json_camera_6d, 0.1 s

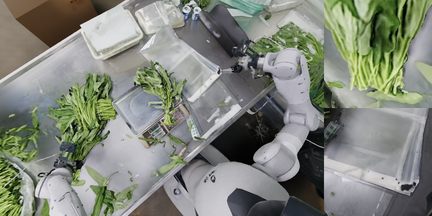R 327 -239 759, -73 -24 64, 47 -85 23, 126. L -481 269 797, -29 -15 95, 92 22 31, 124. Camera 935, 0 -21 -98
{"right": {"position": [0.327, -0.239, 0.759], "rotation": [-0.487, -0.468, -0.737, 0.472, -0.851, 0.229], "gripper": 0.126}, "left": {"position": [-0.481, 0.269, 0.797], "rotation": [0.250, -0.965, -0.074, 0.925, 0.216, 0.314], "gripper": 0.124}}

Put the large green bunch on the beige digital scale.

{"right": {"position": [0.327, -0.239, 0.759], "rotation": [-0.487, -0.468, -0.737, 0.472, -0.851, 0.229], "gripper": 0.126}, "left": {"position": [-0.488, 0.266, 0.816], "rotation": [0.251, -0.965, -0.075, 0.924, 0.216, 0.315], "gripper": 0.125}}
